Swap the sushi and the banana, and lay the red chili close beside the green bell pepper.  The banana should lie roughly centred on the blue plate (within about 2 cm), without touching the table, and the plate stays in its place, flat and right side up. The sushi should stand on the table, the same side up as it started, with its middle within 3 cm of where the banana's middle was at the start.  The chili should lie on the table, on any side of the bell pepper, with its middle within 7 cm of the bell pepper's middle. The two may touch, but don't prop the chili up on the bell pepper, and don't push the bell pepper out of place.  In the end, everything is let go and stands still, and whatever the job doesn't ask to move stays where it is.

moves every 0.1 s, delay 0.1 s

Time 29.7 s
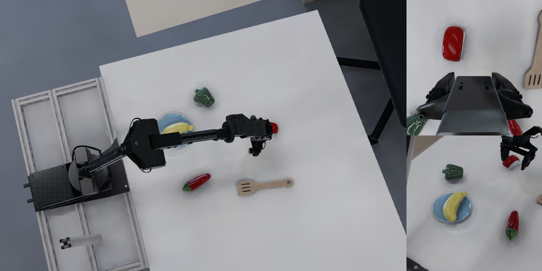C581 R530853302498600498493502600055

R481496486501495500500
R475496483501491500500
R470497478500491500500
R481496486501495499500
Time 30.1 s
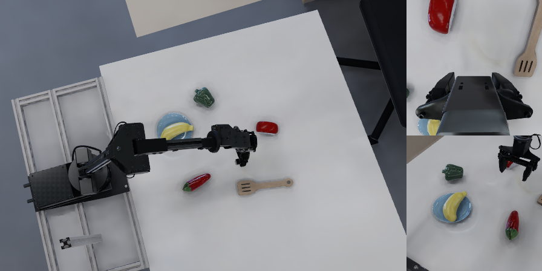C581 R520853294498600498478502598055

R480496485501496500500
R475498482501492500500
R470498478500491500500
R481497486500495499500
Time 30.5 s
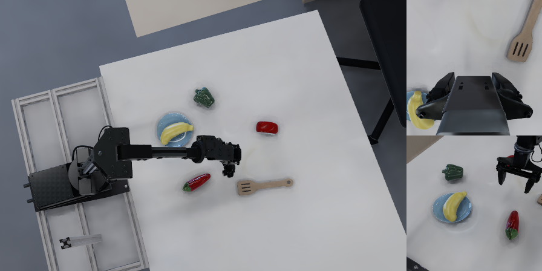C581 R510853287498600498466501594055

R481497486501495500500
R478498484501492500500
R476498483500495500500
R481499486500496500500
